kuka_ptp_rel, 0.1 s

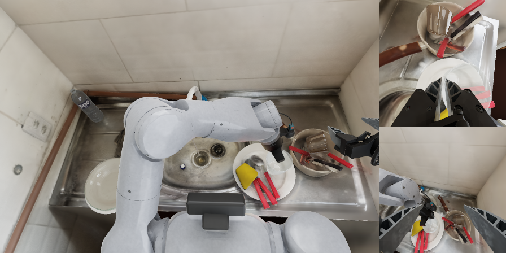R joints -23 67 59 -130 123 51 32, 250 -303 413, 79 21 -57, 25 -97 -2, 82. L joints 134 103 -143 -91 -140 34 -11, 301 -216 116, 1 -38 -93, -97 -23 9, 4. Camera 1 -2 882, 47 12 -88, 4 -99 -11

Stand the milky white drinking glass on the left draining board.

L: PTP_REL {A1 -2.69, A2 -2.92, A3 -0.14, A4 -3.26, A5 -1.44, A6 0.54, A7 0.49}
L: GRIP(0.0)
